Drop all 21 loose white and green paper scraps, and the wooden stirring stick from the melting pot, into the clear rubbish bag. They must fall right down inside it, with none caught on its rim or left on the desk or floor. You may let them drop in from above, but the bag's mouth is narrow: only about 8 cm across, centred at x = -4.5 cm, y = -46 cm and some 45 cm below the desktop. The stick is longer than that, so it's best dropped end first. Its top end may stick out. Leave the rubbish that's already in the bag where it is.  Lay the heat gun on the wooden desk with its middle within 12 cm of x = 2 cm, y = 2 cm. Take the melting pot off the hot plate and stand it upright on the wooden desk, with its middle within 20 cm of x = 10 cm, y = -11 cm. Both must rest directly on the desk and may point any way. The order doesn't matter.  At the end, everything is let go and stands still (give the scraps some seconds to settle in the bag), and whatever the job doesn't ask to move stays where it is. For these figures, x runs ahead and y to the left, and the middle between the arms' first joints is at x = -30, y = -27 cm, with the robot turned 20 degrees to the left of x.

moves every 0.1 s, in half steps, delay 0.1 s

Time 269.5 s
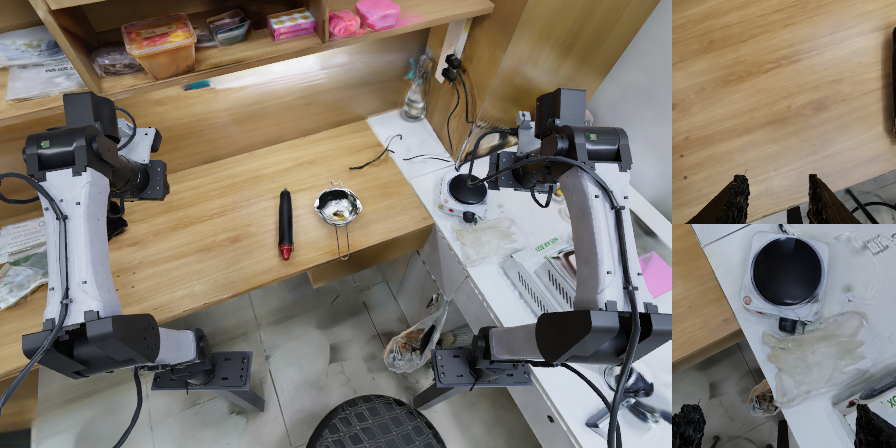C557 R591640366507586550599498489069 L413641361499589546600500502030

R510492459485476503500
R494500468487480505500
R483508474486484507500
R478512479486486509500
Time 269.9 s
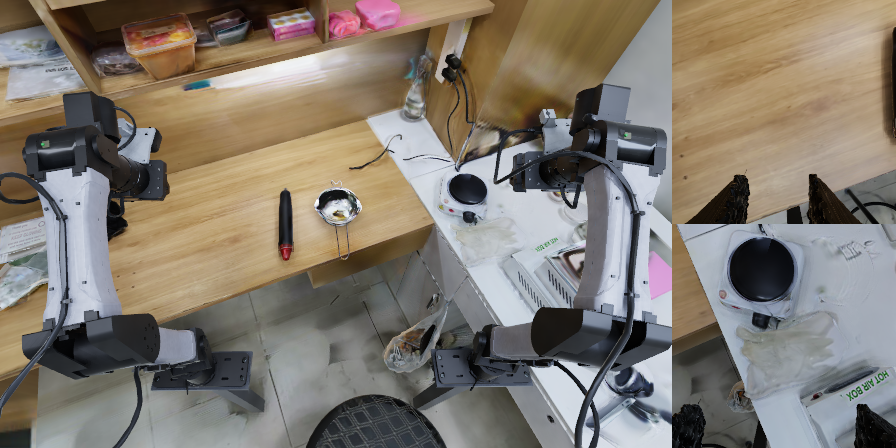C557 R595638364507586550600495495069 L413641361499589546600500502030

R480510480486490509500
R482510480488492510500
R481510482488494508500
R485510483488494508500
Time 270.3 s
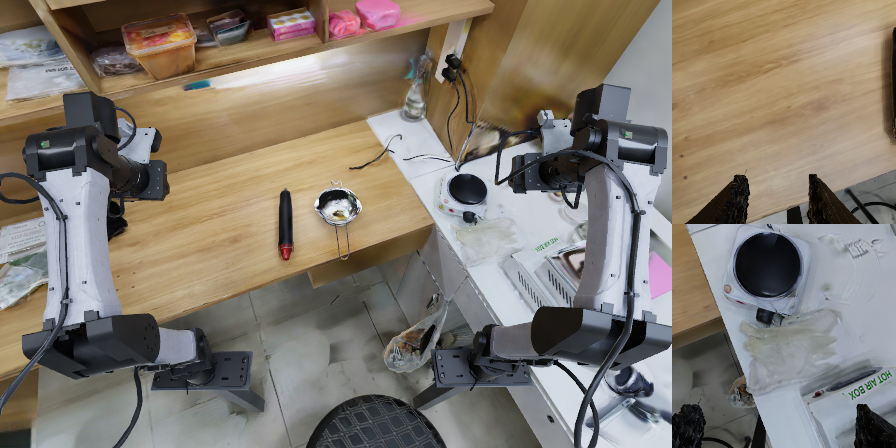C557 R594638363505587549600496498069 L413641361499589546600500502030

R489508485491496506500
R492506490493496503500
R495504493
hold
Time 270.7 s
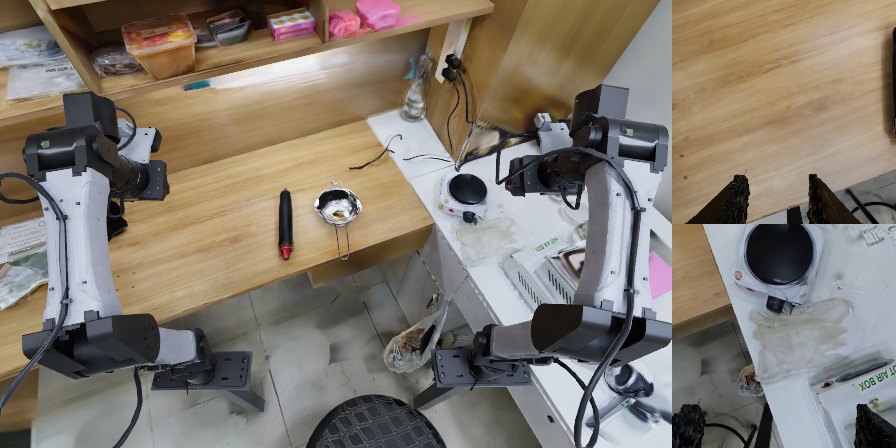C557 R592639361501589545600499500069 L413641361499589546600500502030

hold
hold
hold
hold
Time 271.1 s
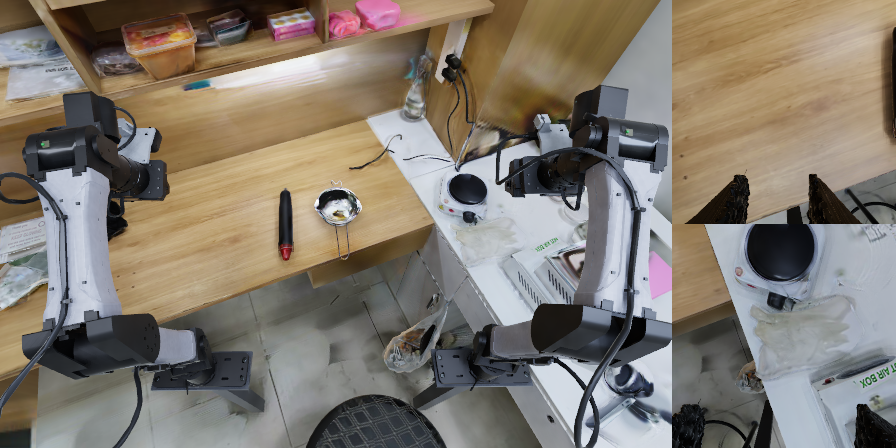C557 R592639361501590544600499500069 L413641361499589546600500502030

hold
hold
hold
hold
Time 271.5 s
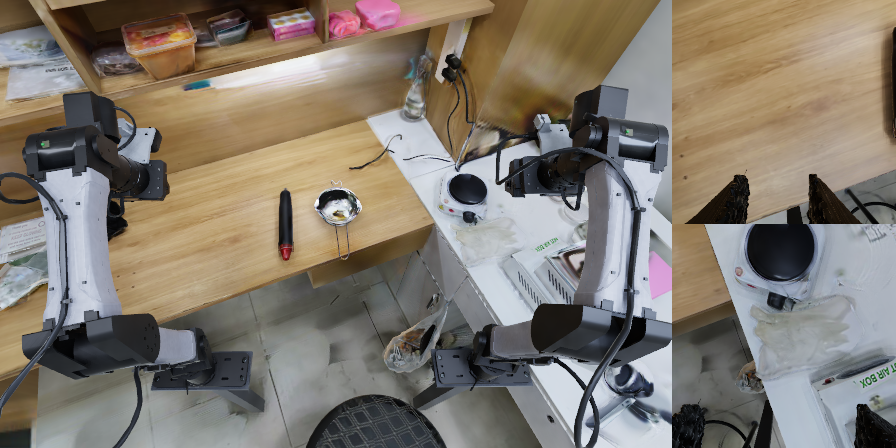C557 R592639361501590544600499500069 L413641361499589546600500502030

hold
hold
hold
hold
